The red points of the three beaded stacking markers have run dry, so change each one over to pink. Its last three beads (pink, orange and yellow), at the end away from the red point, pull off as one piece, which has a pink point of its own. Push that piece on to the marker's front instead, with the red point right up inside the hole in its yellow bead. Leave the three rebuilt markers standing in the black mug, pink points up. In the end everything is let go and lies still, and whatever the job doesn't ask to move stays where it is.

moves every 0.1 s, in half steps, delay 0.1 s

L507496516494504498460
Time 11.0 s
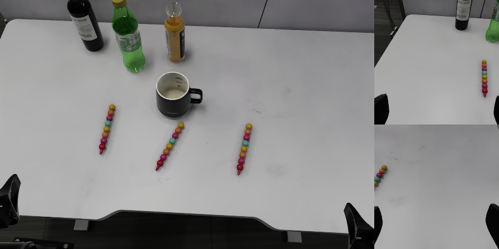C564 R578621270503553584600499497100 L420615278488553584599506510099

L514490531488510495460
L528484556479516493460
L540478573477520492468
L557484588475522492481
L569492597473524492493
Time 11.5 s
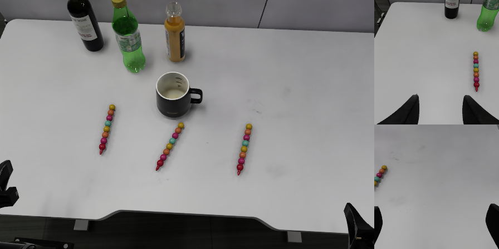C564 R578621270503553584600499497100 L424615286496565576600505500038

L587506598473524494500
L601518597474522496500
L609534590474520500500
L614546582476522502500
L621558567476522504500
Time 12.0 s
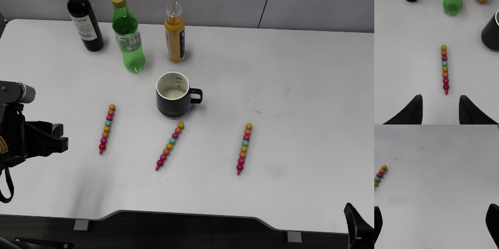C564 R578621270503553584600499497100 L442619305510581558598501482034

L622568555478522506500
L623578541480520505500
L620584529482520507500
L617590515482518507500
L615594504485518509500
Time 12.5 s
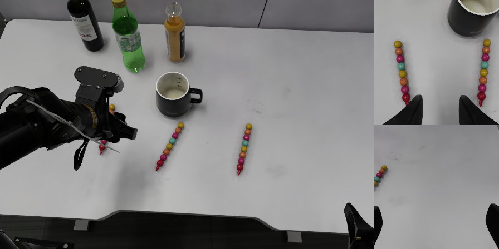C564 R578621270503553584600499497100 L464635314512591540595502468034

L604594492486516507500
L593590487488516507500
L571570487490512507500
L555554488494510504500
L534528493498506502500
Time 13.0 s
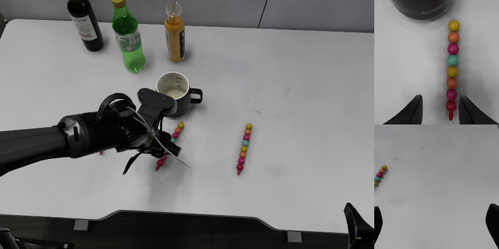C564 R578621270503553584600499497100 L484656312509596527590504456034

L520510501
L512500503
L510498505
L508498503
L508498503
L508498503
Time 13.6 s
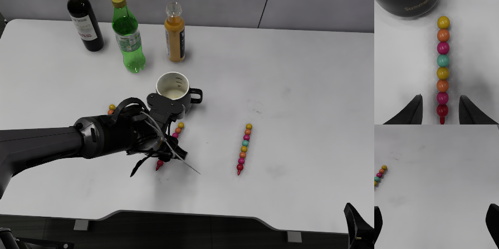C564 R578621270503553584600499497100 L487659311509596526589504454034

L504498502
hold
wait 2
L504528506
L507558512
L507572516
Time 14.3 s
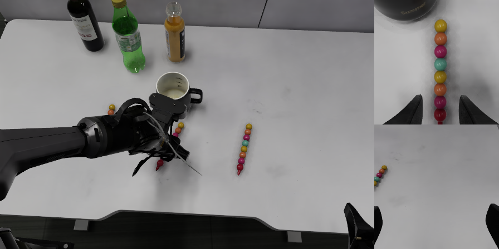C564 R578621270503553584600499497100 L488660312509596527589504454034

L503572516
L497552512
L494534506
L490516505498496500495
L490508503498496500495
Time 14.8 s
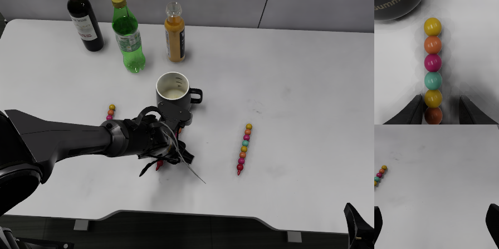C564 R578621270503553584600499497100 L491671314510596527588504453034

L490506501
L490506499
L490506499
L490504499
L492504499498498502493
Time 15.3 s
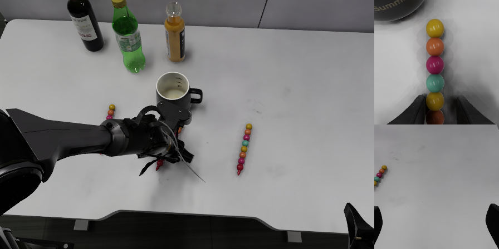C564 R578621270503553584600499497100 L490672315510596527588504454029

L494504496498500502493
L496502496
L498502498
hold
hold
L498500500500500500477
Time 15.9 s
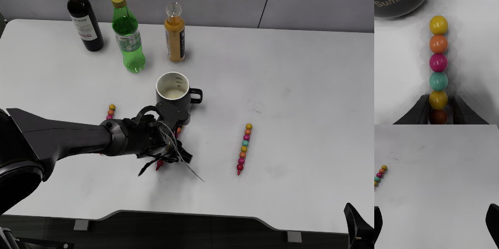C564 R578621270503553584600499497100 L490673314510596527589504454023

L500500500500500500477
L500500498500500500485
L500500498500500500485
L500500500500500500485
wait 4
R479492508493496515460 L503472486
R459486513484494531460 L508446473
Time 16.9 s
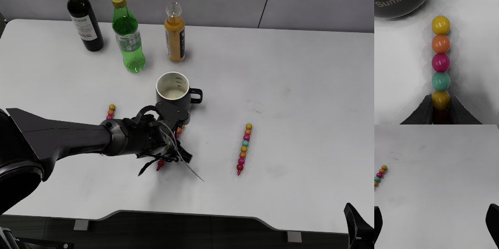C564 R578621270503553584600499497100 L490672315510596527589504454015

R430474525474492552460 L500434472491478493490
R410464533465492565469 L492436475483456485490
R395458544455494574482 L489444481472436476490
R387454550450496578494 L489448487466424468490
R384456557446502578500 L496448494463420465490
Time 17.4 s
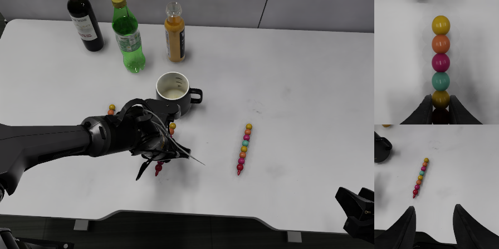C564 R563614276475567569593537498035 L487662309510598518597494477015

R384458561441504577500 L506444496463420463490
R385460571439510573500 L516436501463422459490
R386460579437512571500 L522430504463424455490
R386470585433514567500 L529422510462426451490
R386476589431516565500 L531414514462428449490
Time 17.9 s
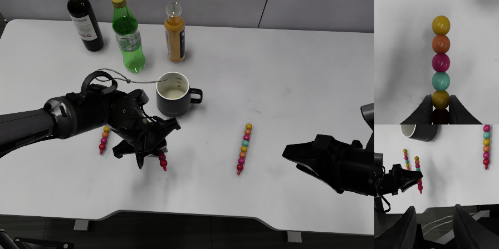C564 R541605291441570540562571468034 L487653307530595501589472537015

R385490593428518561500 L534402524464430447490
R385498597426520558500 L536392529464432443490
R385514601424522554500 L533380538465436438490
R387522603424526552500 L529372546467438436490
R393534596429526545500 L522368551471444436490
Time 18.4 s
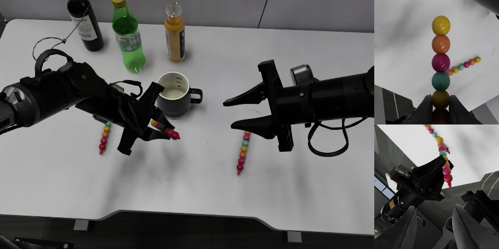C564 R519608313418556515527559424034 L493635312563578501545463581015

R400542590433524539500 L516368551475450438490
R419540568448518530500 L509386541484462447490
R436532551461514521500 L505402534489472457490
R462516529479508512500 L503434520494484474490
R481504515490504507500 L505460510499492486490
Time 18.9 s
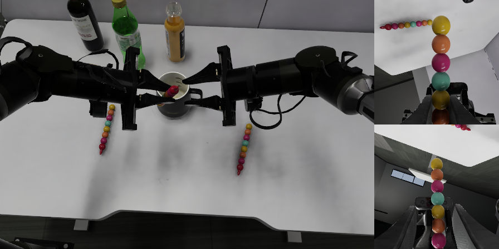C564 R503618328410542509505529405034 L495616320583554513506468594015

R492496507 L504474504502498494490
R494496504 L504478504
R494496504 L502478504
R496496504 L504480502
R496498502 L502484502
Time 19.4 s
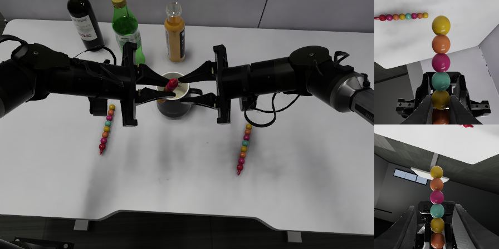C564 R501619330409541509502526403034 L495613321585550515501469595015

L502490500
L502494500
hold
hold
hold
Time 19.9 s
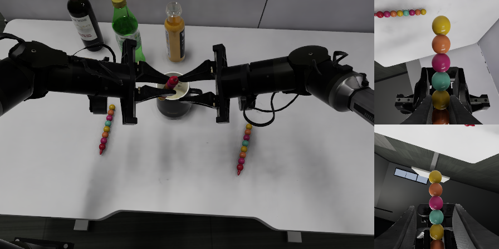C564 R501619330409540509502526403034 L495612321586549515501468595015

hold
R476510502500500502500
R450520502500498504500
R442526504502498506500
R446524506
R468514506504500502494
R486506507504502502494
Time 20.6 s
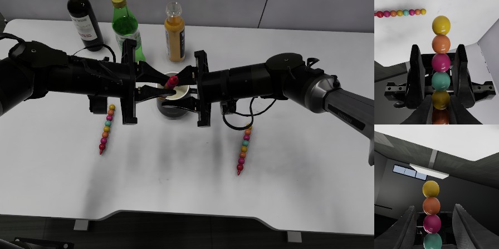C564 R492623330408538507503524403033 L495612321586549515501468595015

R498500504
R500500504
hold
R502504502
R502504500502500498494
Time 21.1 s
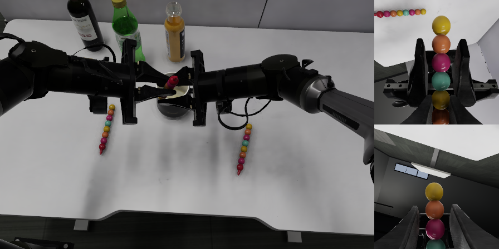C564 R491623331407537508502526403029 L495612321586549515501468595015

R502502500500500498494
hold
hold
hold
hold
R500500498500500500477
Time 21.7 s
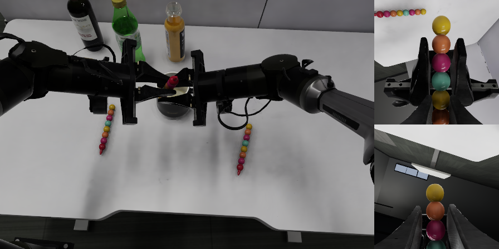C564 R491623331408537508502526404023 L495612321586549515501468595015

R500500500500500500477
R500500500500500500486
R500500500500500500486
R500500500500500500486
R496514504
R493528509
R489540513
R487552517
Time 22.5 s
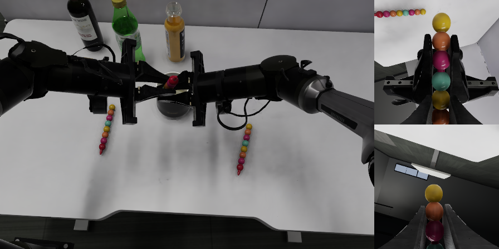C564 R490625331407537508502526403015 L495612322586549516501468595015

R487550515
R487534515
R493516513
R499508510
R523496506
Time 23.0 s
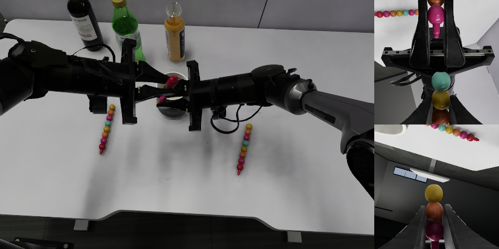C564 R489634333408539508502525403015 L495612322586549516501468595015

R544490505 L498502502
R558458496 L495520508
R563424483 L491538517
R552392474 L488562523
R544380467 L484578525
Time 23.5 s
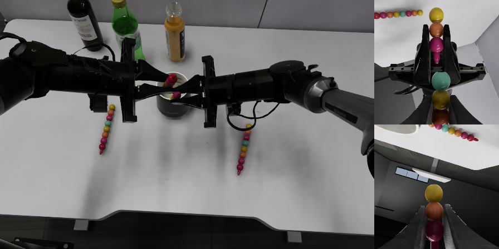C564 R498628333408539509501526403015 L494613324586548516500467595015

R532388468 L482584525
R526396472 L482582525
R508416479 L487564517
R493432482 L492546507
R475456488 L496528498
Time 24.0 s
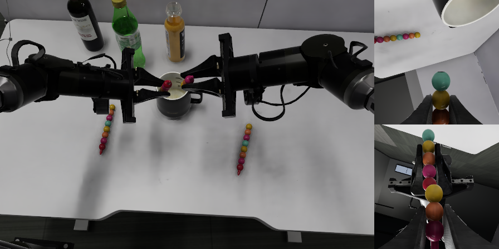C564 R503609329408538509501525403015 L491627330586549517500468595015

R461472489 L498518494
R464488495 L498514494
R474498502 L497514492
R484504507 L497514492
R491506511 L497514492
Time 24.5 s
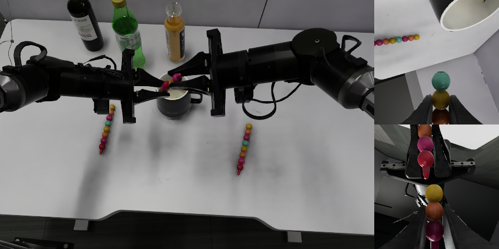C564 R497606327408538507503526403015 L491628330586549517500467594015

R495500508 L500512494
R496496506 L500508496
R496494506 L500504498
R496494506
R496494506
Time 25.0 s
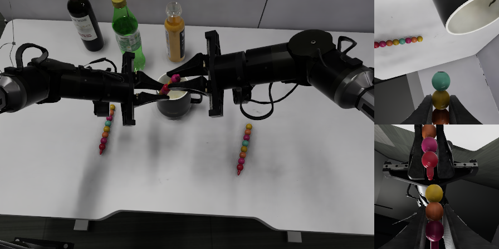C564 R497607327408538508502525403015 L491629329586549515501469595015

R496496504
hold
hold
hold
hold
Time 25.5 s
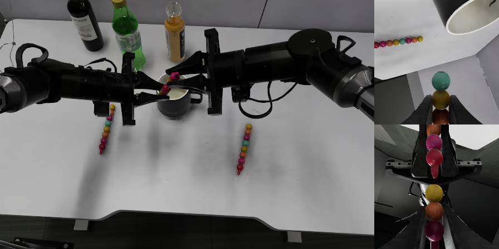C564 R496606328408537508502526403015 L491629329586549515501469595015

R498504500
R496508500
R498508500
R500506500
R500504498
R500504498
R502504498
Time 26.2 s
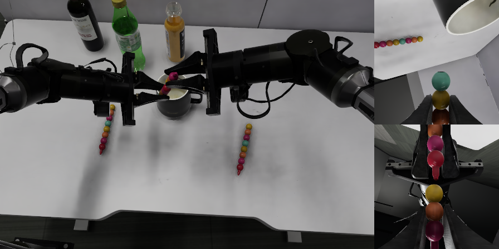C564 R496607328408537508502527404015 L491629329586549515501469595015

R502504498
R502504498
R502504498
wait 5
R500502500
R500504502
R498504502
R498506502
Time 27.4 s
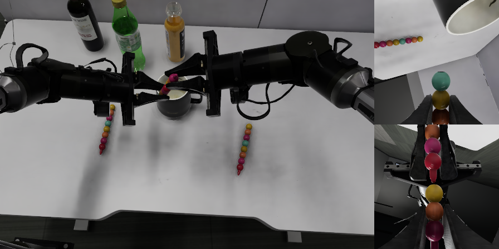C564 R496607328408537508502526403015 L491629329586549515501469595015

R498508504
R498510504
R496514506
R496516506
R494520506
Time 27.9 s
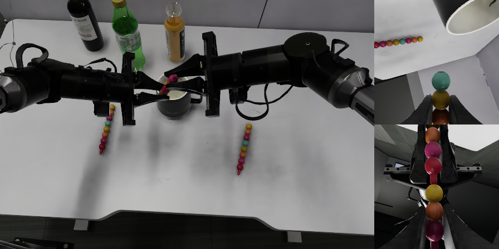C564 R495609328408537508502526403015 L491629329586549515501469595015

R495522508
R494518506
R496514504
R498512502
R498512502
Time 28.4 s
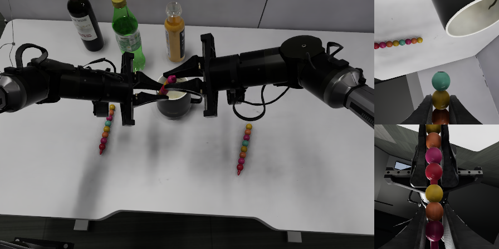C564 R495610329407536508502526404015 L490630330585549516500469595015

R498512502
R498512502
R498510502
R500508502
hold
hold
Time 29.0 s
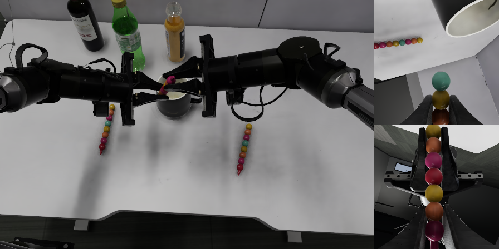C564 R494611330407537508502526404015 L490630330585550516500469595015

R502502500500500500514
R500502500500500500511
R500502500500500500507
R500496500
R500492500
R500492498
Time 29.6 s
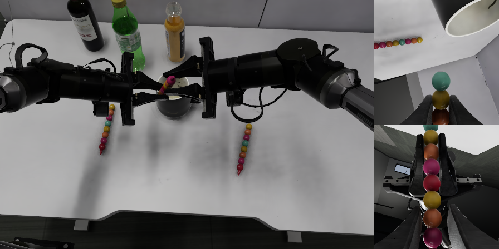C564 R494613329408538508502525403025 L490630330585549516500469595015

R490518507
R483542515
R483540513
R486528507
R492506501
R496498498
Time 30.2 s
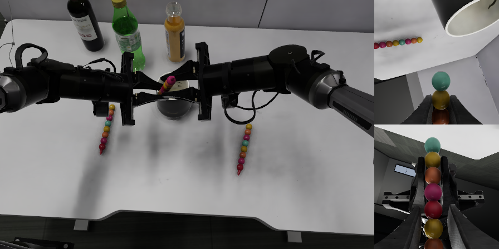C564 R493619331408538508502526404025 L490630330586549516500469595015

R498496498498500500475
R498496498498500500475
R498496498498500500486
R496498498500500500486
R498498498498500500486
R498498498 L500500500500500500515
R498496498 L500500500500500500515
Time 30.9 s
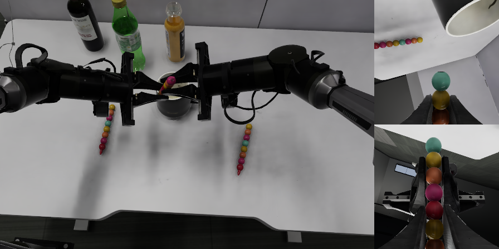C564 R493619332408538509502526404015 L490630329586549516501469595016

R498498498 L500500500500500500512
hold
hold
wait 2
L480490495
L459478491
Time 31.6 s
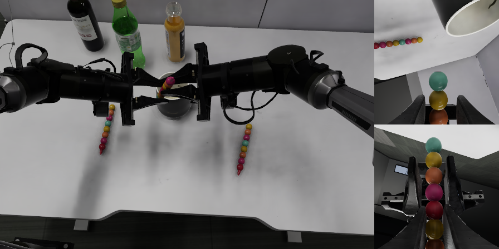C564 R492619331408538508502525403015 L490629329586549516501469595029

R500502506498500498490 L448502478503508514500
R501506510494502496490 L443534466504514528500
R503514518487506491490 L442574452509526545500
R506522524483510489490 L438596446512534557500
R508526529481512485490 L428606449519540565500
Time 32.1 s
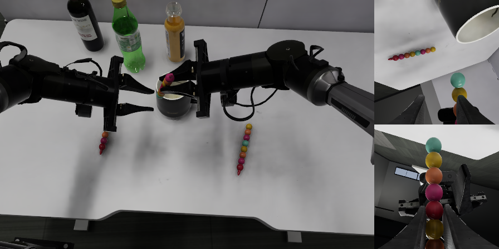C564 R492619333409540508501523403015 L482631324579560510516465592029

R510528533479514486490 L421606456525546570500
R513528535479516486490 L419596464531550568500
R513528537479516486490 L418588474533554566500
R515526539481518485490 L417574488535556564500
R517526541481520485490 L417564496537560561500
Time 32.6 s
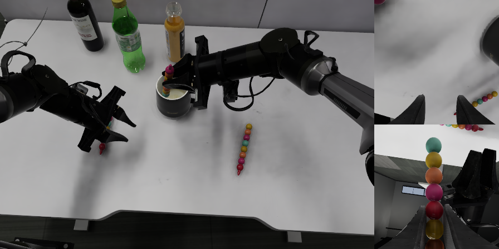C564 R493623339414550510495510401015 L468649315547588501560467572029

R519524543483522487490 L422552506536562557500
R519524545483522487490 L429542515538564553500
R519524545485524487490 L440532525538568549500
R521522547485524489490 L446524530540570547500
R521520545485524491490 L460516533537568541500
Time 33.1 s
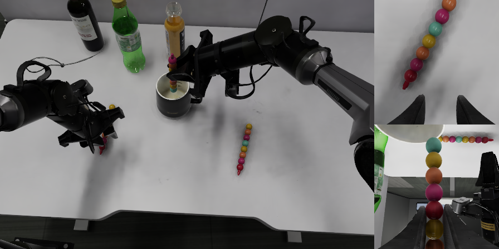C564 R496626346420559515482501402015 L454658316515598510594483530029

R521518543487522491490 L470510532533564538500
R519516535489518493490 L482504529526552528500
R516514529494516494490 L490504523522542520500
R511512519496510496490 L495504514515526511500
R509510513498508498490 L497504508508514505500
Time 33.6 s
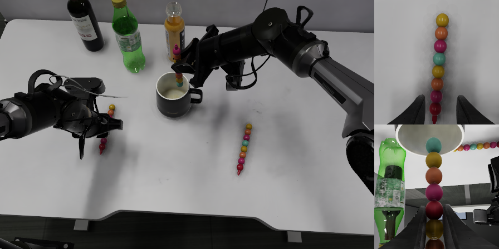C564 R499628352426564520471496404015 L449659322501597525600501492029

R507508510 L498504504504506504500
R507508508 L498502502
R506508506
R506508506 L498504502
R506508504
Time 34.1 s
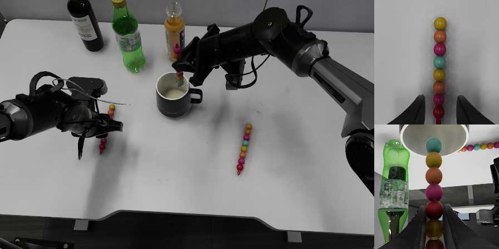C564 R499628353426564521469496405015 L449659322500596527599504488029

R504508504
R502506502
R502504500
hold
hold
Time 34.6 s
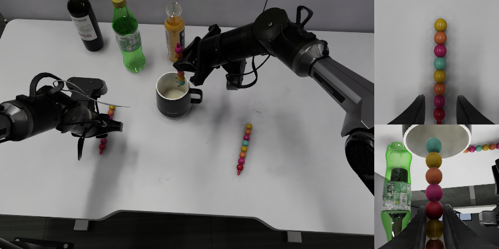C564 R500629353427564521468495405015 L449660322500596528599504488029

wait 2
R496512498494496498490 L500526506
R494522496490492497490 L499550514
R490540501488486503490 L499564518
R488550503491482509490 L499566520
R489560509493478515490 L499546516
R487562513495478518490 L497530512
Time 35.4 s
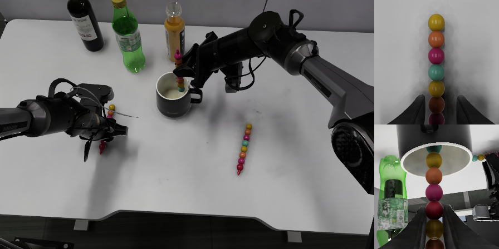C564 R499638355425565513473489404015 L450670325500596528599504486029

R487554513497480518490 L494514506
R487544511499482516490 L492506505
R488524507501484512490 L494502502500498500493
R488510503501488510490 L494502500500498500493
R494502500500492506490 L494502500500498500473
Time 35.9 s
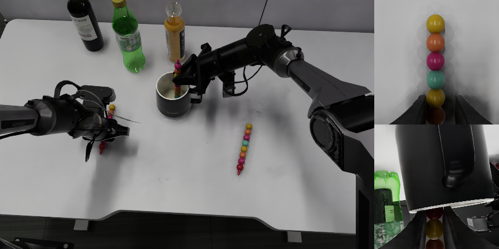C564 R497650357419558503485484402015 L450672326500596528599504486025

R498500498 L494502500500498500476
L494502500498498500485
L496502500498500500485
R500500498500498502514 L498502500500500500485
R500500498500498502510
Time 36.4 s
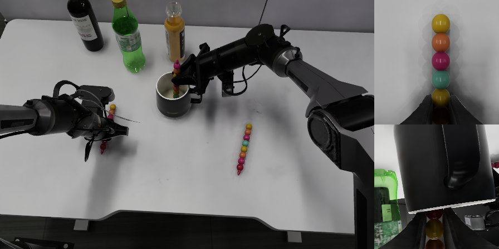C564 R497650357418557502486484402016 L450672326500596529599504487015

R500500500500498502506
hold
hold
hold
hold
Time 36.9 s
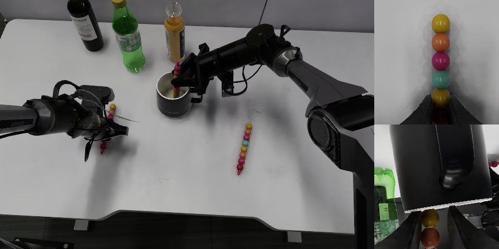C564 R497650357417556501488484402024 L450672326500596529599504487015

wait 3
R512492501 L498472500
R526484500 L498446500
R544472499 L508428497495482490490
R560460496 L520418497492462479490
R568448491 L536424495489444465490
R567442487502498502500 L546432495487434455490
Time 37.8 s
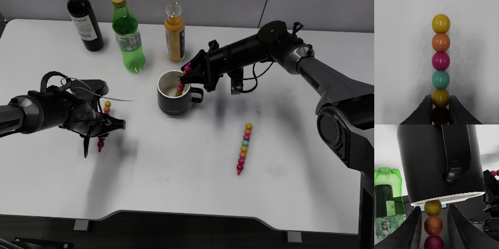C564 R502648358417556502486483402024 L449665324501597525600501494015

R550428472503498512510 L556436494482430449490
R533420459502498522510 L564432493482430447490
R506414449508496525505 L572426495480432443490
R484410443516494527500 L576420496478434441490
R467414438526490520500 L580410500477438438490
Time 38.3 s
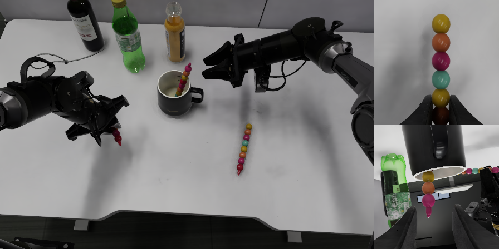C564 R515637355413549506484483403033 L461654322523596517584472547015

R457418435531486514500 L582402502475440436490
R449426434535486509500 L585392504475444434490
R447432434534486505500 L587384506473448432490
R447436432534486505500 L585370508473452428490
R449440430536484503500 L583360508472456426490
